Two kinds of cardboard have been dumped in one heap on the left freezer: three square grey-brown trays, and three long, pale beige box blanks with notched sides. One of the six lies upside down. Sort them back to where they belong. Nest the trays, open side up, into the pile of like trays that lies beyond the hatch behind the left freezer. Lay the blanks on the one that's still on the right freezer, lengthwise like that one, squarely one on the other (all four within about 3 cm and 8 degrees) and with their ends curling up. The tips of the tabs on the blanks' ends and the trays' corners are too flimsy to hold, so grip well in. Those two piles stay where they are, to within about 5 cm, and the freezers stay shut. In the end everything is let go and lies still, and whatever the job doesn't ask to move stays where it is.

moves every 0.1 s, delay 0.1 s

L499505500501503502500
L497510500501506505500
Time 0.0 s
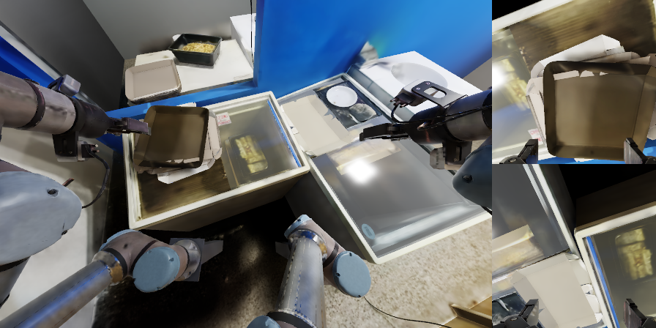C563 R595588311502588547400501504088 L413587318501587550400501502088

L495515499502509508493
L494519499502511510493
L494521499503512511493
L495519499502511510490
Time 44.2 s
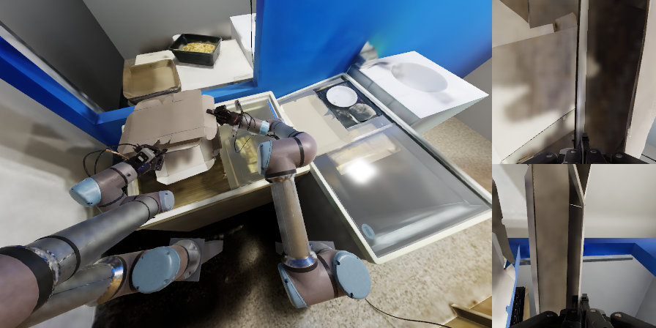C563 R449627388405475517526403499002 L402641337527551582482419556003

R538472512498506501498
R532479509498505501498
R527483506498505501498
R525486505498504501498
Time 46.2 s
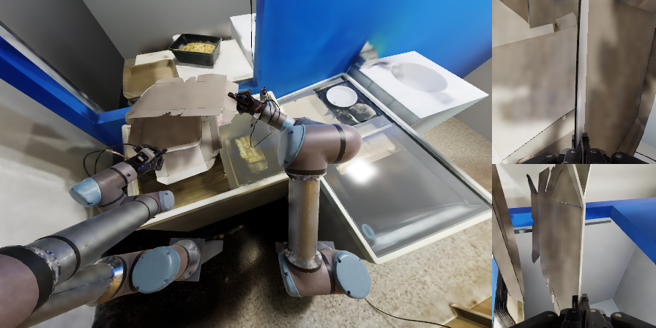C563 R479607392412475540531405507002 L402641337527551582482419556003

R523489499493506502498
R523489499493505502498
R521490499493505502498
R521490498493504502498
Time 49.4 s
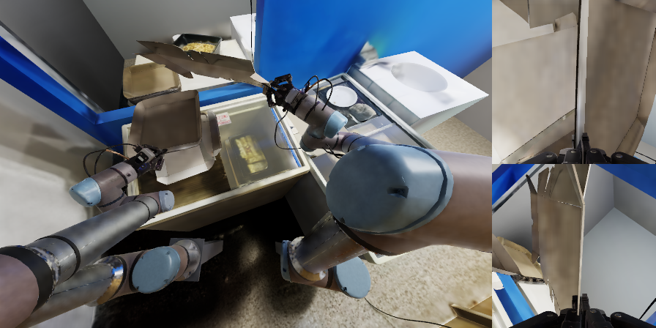C563 R517586379432500574554432550002 L402641337527551582482419556003

R516493491487505504498
R516493490487505505498
R518493489486505505498
R517493489486505505498
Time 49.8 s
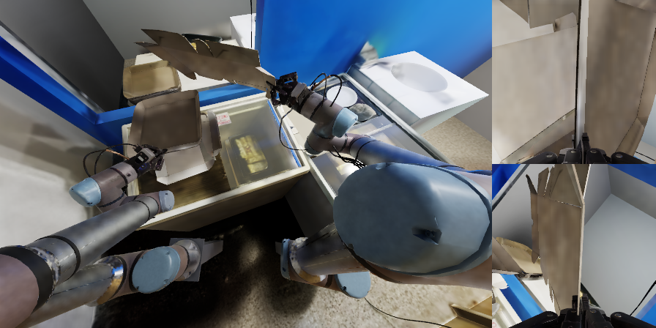C563 R520584377435505576558439554002 L402641337527551582482419556003

R518493489485506506498
R518493488483506507498
R518492488482506507498
R516494489485505507498
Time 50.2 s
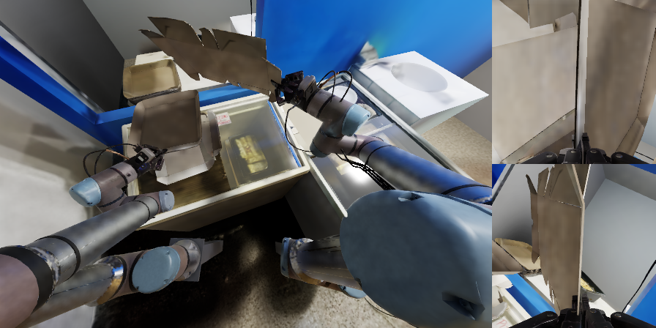C563 R524582374438511577563449558002 L402641337527551582482419556003

R516494489484505507498
R516494488484506508498
R516494488482506508498
R517493487481506510498
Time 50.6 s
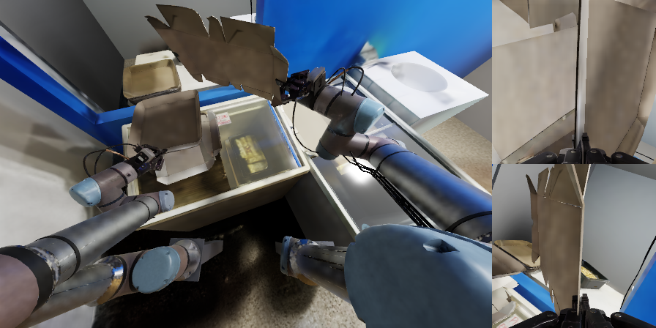C563 R528579371440518578569462561002 L402641337527551582482419556003

R517493486479507511498
R516494487481506510498
R516494487479506512498
R516493487478507513498
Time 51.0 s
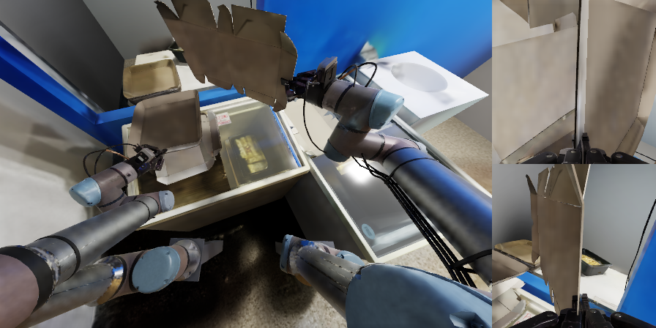C563 R532578368442525578574477563002 L402641337527551582482419556003

R513494489481506511498
R513493489480506512498
R514493488478506514498
R514492487476506516498
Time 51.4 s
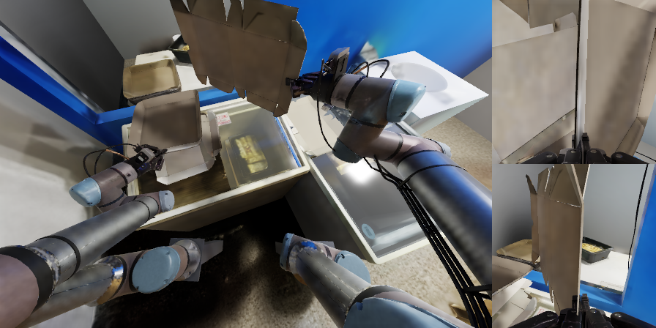C563 R535576365443533576579497561002 L402641337527551582482419556003

R514492487474507518498
R511494490480505514498
R510494490480505515498
R510494490480505515498
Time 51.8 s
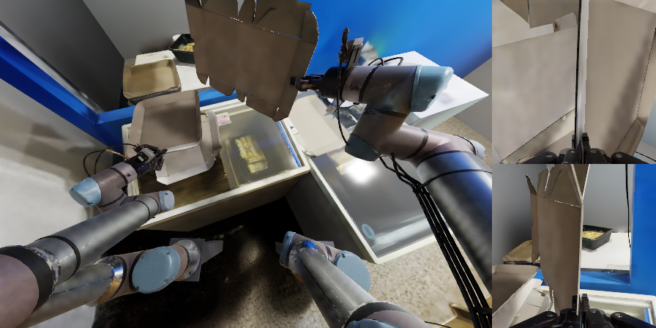C563 R538574362442540571581520555002 L402641337527551582482419556003

R508496492484504512498
R508495492482504514498
R508496493481504515498
R507496494484504513498
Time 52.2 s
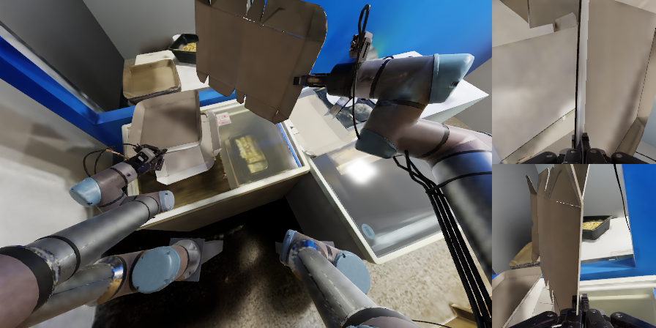C563 R540574360440543568580534549002 L402641337527551582482419556003

R507496494483504514498
R507496494482504515498
R506496495484503513498
R505496495483503515498
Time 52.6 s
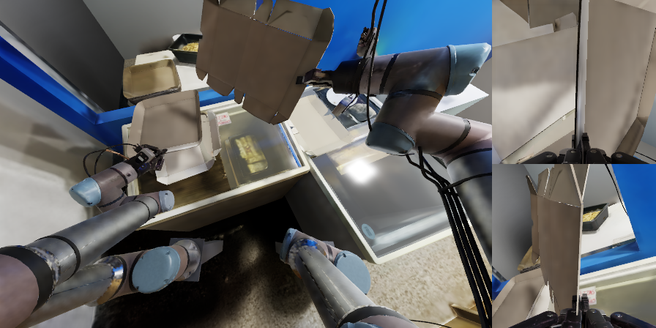C563 R541573358437545563576550540002 L402641337527551582482419556003

R505497495483503515498
R505497495484502514498
R505497496484502515498
R505497496484502515498
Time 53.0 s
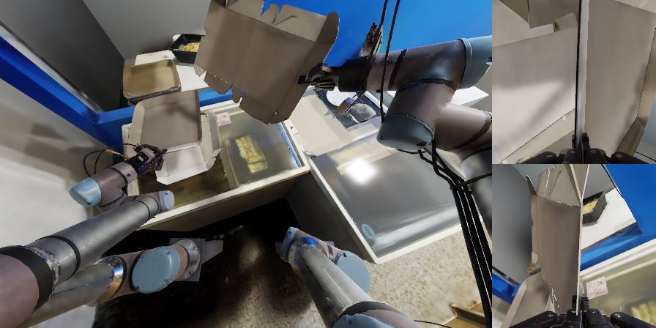C563 R542572357433545559570564531002 L402641337527551582482419556003

R505498497484502515498
R504499498487502512498
R503499498487501511498
R503499498488501511498
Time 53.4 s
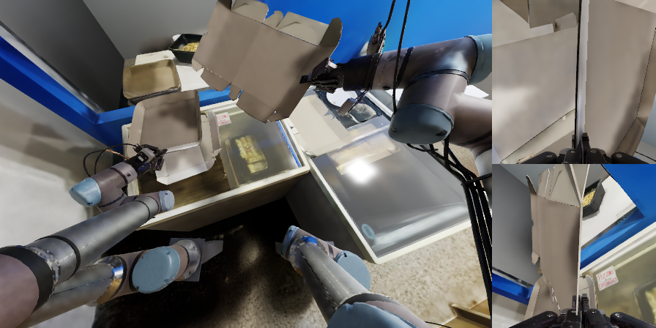C563 R543571356428544554562575521002 L402641337527551582482419556003

R503499498487501512498
R503499498489501511498
R503499498488501512498
R503498498487501513498
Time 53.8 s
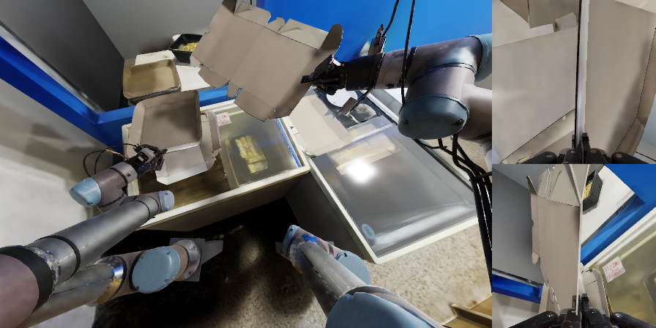C563 R544571355424542550554583512002 L402641337527551582482419556003

R503498498485501514498
R503499499488501512498
R503499499489501511498
R503499499489500511498
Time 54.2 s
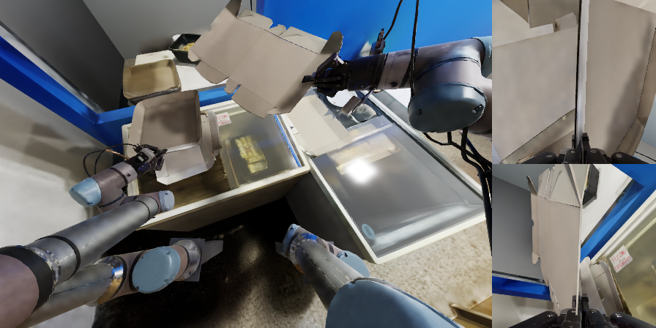C563 R544570354421539546546589503002 L402641337527551582482419556003

R503499499490500510498
R503499499491500509498
R503499499492500508498
R503499500494500506498
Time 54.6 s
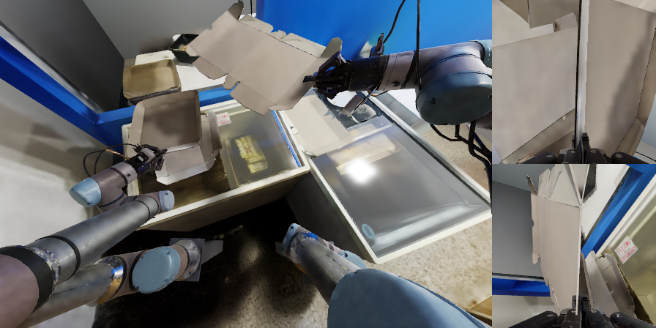C563 R544570353418536543538592496002 L402641337527551582482419556003

R503499500496500504498
R502500501498500502498
R502500501
hold
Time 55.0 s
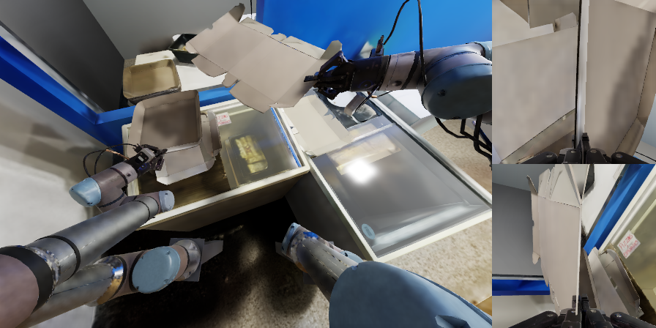C563 R545570353416535542535593492002 L402641337527551582482419556003

hold
hold
hold
hold
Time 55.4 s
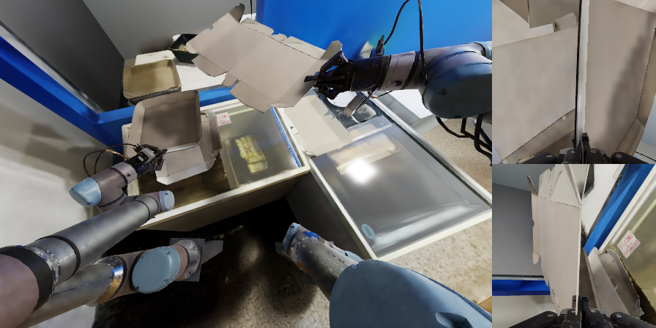C563 R545570353416535542535593492002 L402641337527551582482419556003

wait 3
R507505506499501500498
R526520521499503500498
R557545543498507500498
R592575563497511500498
R582568555497510500498
